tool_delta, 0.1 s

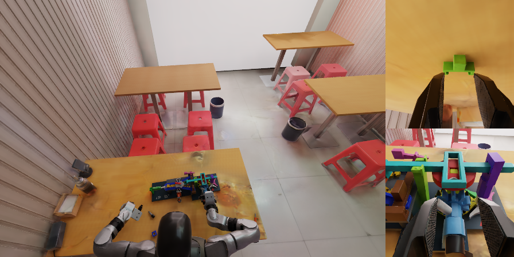R 47 975 381, -14 27 95, 99 -1 14, 38. L -437 1047 290, -45 87 17, -35 0 -94, 28. Camera 1085, -2 74 67, 100 3 0

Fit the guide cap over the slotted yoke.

R500500500500500500499 L499500522500500500499
